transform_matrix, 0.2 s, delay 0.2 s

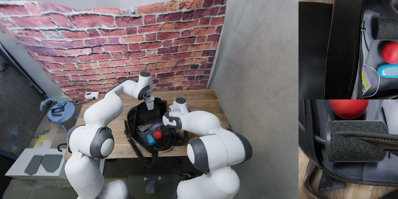R 487 -210 198, 0 0 -100, 96 27 0, 77. L 588 10 344, -1 1 -100, -96 -28 0, 41. Camera -71 -5 1165, 65 0 -76, -4 -100 -3
right matrix: -0.275 0.961 -0.004 0.487 0.961 0.275 -0.002 -0.210 -0.001 -0.004 -1.000 0.198; gripper: 0.077
left matrix: 0.277 -0.961 -0.007 0.588 -0.961 -0.277 0.008 0.010 -0.010 0.005 -1.000 0.344; gripper: 0.041

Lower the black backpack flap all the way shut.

right matrix: -0.275 0.961 -0.006 0.503 0.961 0.275 0.000 -0.269 0.001 -0.006 -1.000 0.208; gripper: 0.078
left matrix: 0.276 -0.944 0.180 0.533 -0.961 -0.271 0.053 -0.005 -0.002 -0.188 -0.982 0.344; gripper: 0.029
